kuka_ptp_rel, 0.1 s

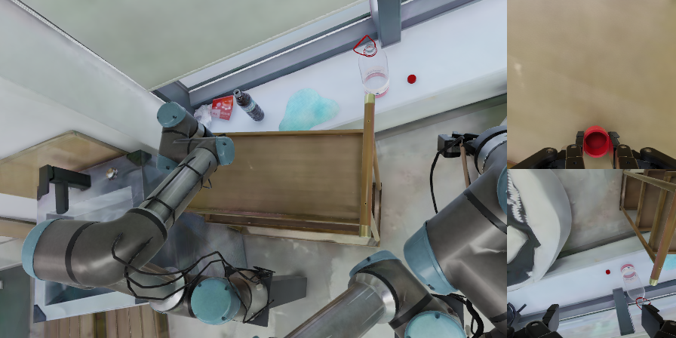R joints 45 -128 111 -96 -71 -40, 370 -320 680, 49 -1 -87, 2 100 0, 88. L joints 92 -76 120 -132 -89 -18, 465 410 293, -5 2 -100, -34 94 3, 30. Camera 139 -187 1347, 23 39 -89, 11 -92 -37

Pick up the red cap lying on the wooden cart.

L: PTP_REL {A1 -0.33, A2 -2.31, A3 -0.36, A4 1.67, A5 -1.52, A6 0.54}
L: GRIP(0.1)
